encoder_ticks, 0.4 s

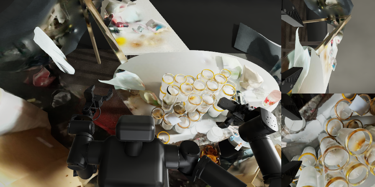R joints 110 -43 -119 -135 -42 27 63, 274 -493 193, 35 10 -93, 84 -48 26, 108. L joints 6 7 14 -157 13 71 -10, 479 235 159, 96 -14 -26, -14 -99 1, 108. Camera -168 -27 1103, 53 1 -85, 3 -100 1
3300,1561,694,508,1570,2356,2768,108,2119,2133,2206,260,2198,2851,1939,108

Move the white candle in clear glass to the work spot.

3473,1557,712,512,1738,2196,2848,108,2119,2133,2206,260,2198,2851,1939,108
